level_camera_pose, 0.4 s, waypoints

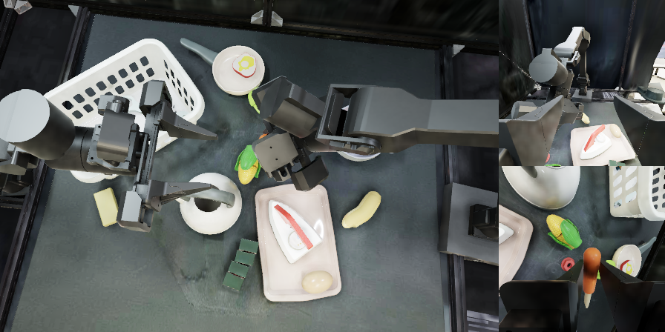R 50 594 219, -42 87 26, -44 -45 78, 16. L -49 421 123, 100 0 -9, -9 -3 -100, 62. Camera 712, 2 96 27, 100 -2 0
R512648305458587526456455578016 L488605281600500491491497400062

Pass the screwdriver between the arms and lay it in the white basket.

R502618292417554514493464593000 L488605281600501491491498400062
